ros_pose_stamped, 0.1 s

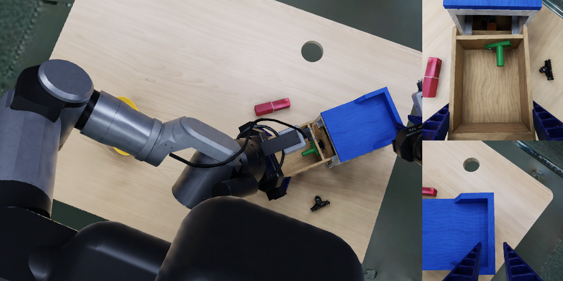R 444 -247 168, 45 38 -81, 65 -76 0, 29. L 305 -52 98, 37 -45 -82, -74 -67 3, 88. Camera 118 24 1226, 15 6 -99, 35 -94 0
right_pose: {position: {x: 0.4435, y: -0.2474, z: 0.1676}, orientation: {x: -0.891, y: -0.332, z: -0.290, w: 0.107}}
right_gripper: {position: 0.0286}
left_pose: {position: {x: 0.3055, y: -0.0524, z: 0.0978}, orientation: {x: 0.873, y: -0.381, z: 0.271, w: 0.137}}
left_gripper: {position: 0.0879}

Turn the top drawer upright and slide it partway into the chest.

right_pose: {position: {x: 0.4427, y: -0.2474, z: 0.1662}, orientation: {x: -0.891, y: -0.333, z: -0.290, w: 0.106}}
right_gripper: {position: 0.0276}
left_pose: {position: {x: 0.3050, y: -0.0537, z: 0.0956}, orientation: {x: 0.869, y: -0.394, z: 0.273, w: 0.124}}
left_gripper: {position: 0.0474}
